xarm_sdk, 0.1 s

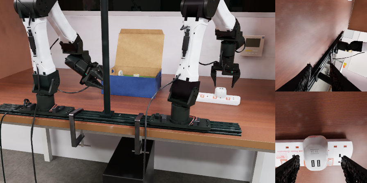R 308 -424 78, 24 -5 -97, -12 -99 2, 63. L 164 77 86, -15 -86 -49, -6 -49 87, 27. Camera -749 -257 367, 93 19 -31, 20 -98 1
right.set_servo_cartesian([308.4, -424.2, 78.2, 178.7, -13.9, -6.4])
right.set_gripper_position(613)
left.set_servo_cartesian([164.0, 76.6, 86.3, 119.6, 1.2, -9.4])
left.set_gripper_position(263)

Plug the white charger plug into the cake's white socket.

right.set_servo_cartesian([304.4, -415.9, 57.3, 179.6, -11.6, -5.7])
right.set_gripper_position(611)
left.set_servo_cartesian([164.2, 75.0, 92.0, 118.4, 0.2, -9.4])
left.set_gripper_position(269)
